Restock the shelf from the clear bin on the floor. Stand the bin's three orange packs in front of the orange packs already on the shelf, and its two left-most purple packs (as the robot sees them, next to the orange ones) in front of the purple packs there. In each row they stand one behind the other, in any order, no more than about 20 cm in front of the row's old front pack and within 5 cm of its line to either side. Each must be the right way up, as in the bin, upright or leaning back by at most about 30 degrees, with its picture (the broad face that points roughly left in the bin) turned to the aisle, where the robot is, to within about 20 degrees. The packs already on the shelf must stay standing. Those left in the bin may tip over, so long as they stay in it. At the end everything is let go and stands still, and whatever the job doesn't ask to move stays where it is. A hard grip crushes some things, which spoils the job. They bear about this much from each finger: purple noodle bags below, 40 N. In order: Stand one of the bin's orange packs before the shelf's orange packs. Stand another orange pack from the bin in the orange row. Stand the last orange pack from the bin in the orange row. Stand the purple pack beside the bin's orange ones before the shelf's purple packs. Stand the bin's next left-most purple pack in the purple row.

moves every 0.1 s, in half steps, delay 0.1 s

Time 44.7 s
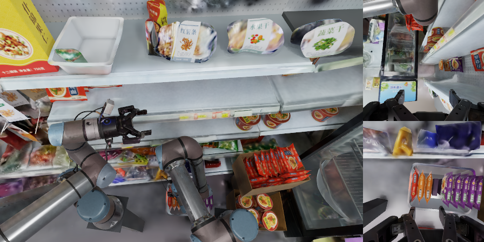C559 R499896318500600500600500509050 L474657340595514528472500596087

R518710537500518500500
R532682538500512500500
R534636530500506500500
R531602523
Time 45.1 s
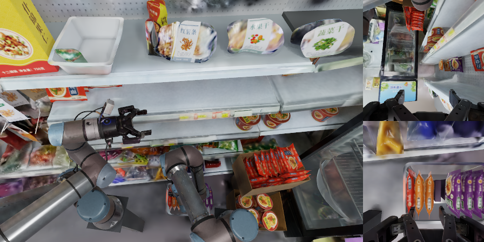C559 R501921323500600500600500502050 L474657340595514528472500596087

R522564514
R514538508
R510522503
R506512501
